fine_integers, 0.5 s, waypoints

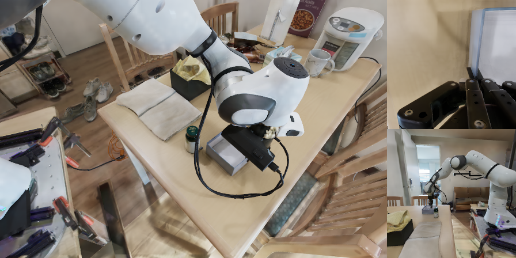R 664 -242 41, 1 0 -100, -18 98 0, 3. Camera 347 -418 586, 31 53 -78, 87 -50 1
66423,-24182,4110,-2886,31217,-26,282

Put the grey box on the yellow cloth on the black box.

66891,-24096,18169,-2964,31346,80,18
